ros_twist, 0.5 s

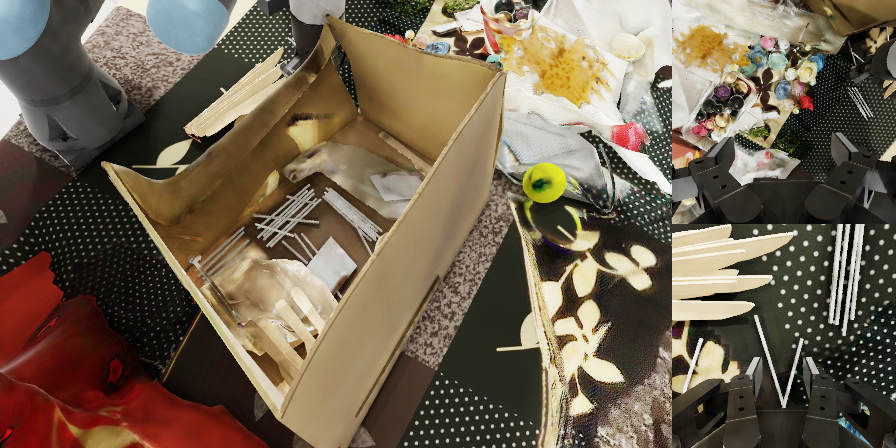R 251 44 24, 0 0 -100, 10 99 0, 37. L 330 254 330, 2 -2 -100, -66 -75 0, 85. Camera 638 -353 615, -30 34 -89, 75 66 0

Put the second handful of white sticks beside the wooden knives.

right_twist: {linear: {x: -0.001, y: 0.000, z: -0.001}, angular: {x: 0.00, y: 0.00, z: 0.00}}
right_gripper: {position: 0.037}
left_twist: {linear: {x: 0.000, y: 0.000, z: 0.000}, angular: {x: 0.00, y: 0.00, z: 0.00}}
left_gripper: {position: 0.085}
